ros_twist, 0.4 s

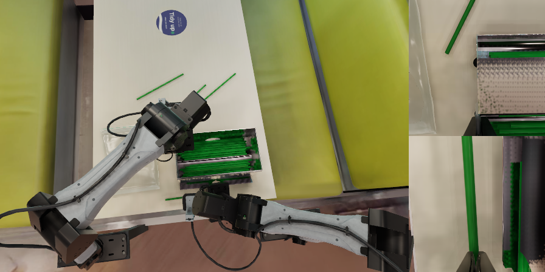R 120 -49 52, 30 28 -91, 95 -1 31, 4. L 268 35 151, 13 0 -99, 0 -100 0, 2. Camera 89 4 833, 27 -8 -96, -11 -99 5

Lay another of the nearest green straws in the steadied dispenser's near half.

right_twist: {linear: {x: 0.036, y: -0.058, z: 0.254}, angular: {x: 0.02, y: 0.06, z: 0.02}}
right_gripper: {position: 0.000}
left_twist: {linear: {x: 0.000, y: 0.000, z: 0.000}, angular: {x: 0.00, y: 0.00, z: 0.00}}
left_gripper: {position: 0.000}
